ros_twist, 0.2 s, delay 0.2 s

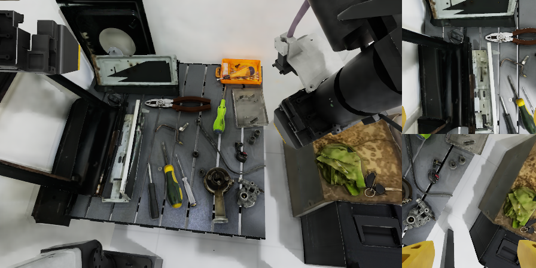R 259 -125 244, 33 4 -94, 52 -84 15, 60. L 281 281 322, 48 2 -88, 2 -100 -1, 94. Camera 55 2 558, 46 10 -88, 11 -99 -6

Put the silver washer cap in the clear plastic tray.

right_twist: {linear: {x: -0.005, y: 0.120, z: -0.058}, angular: {x: -0.09, y: 0.10, z: 0.45}}
right_gripper: {position: 0.049}
left_twist: {linear: {x: 0.000, y: 0.000, z: 0.000}, angular: {x: 0.00, y: 0.00, z: 0.00}}
left_gripper: {position: 0.094}
